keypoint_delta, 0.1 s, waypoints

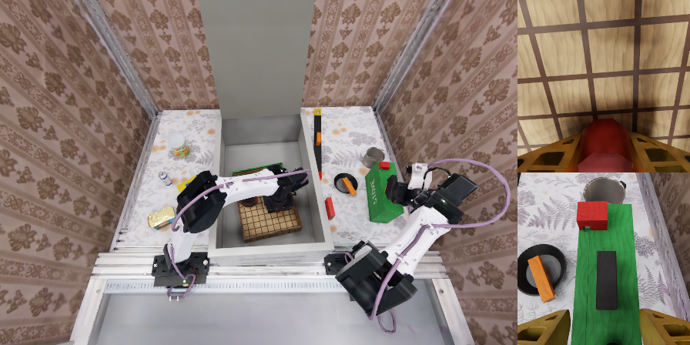R 445 669 321, 8 71 70, 99 1 -12, 44. L 48 815 306, 1 100 0, 99 -1 16, 26. Camera 845, -3 87 50, 100 3 0

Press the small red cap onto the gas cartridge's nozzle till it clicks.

R501499501505501498496501500 L499480500476500496528500504
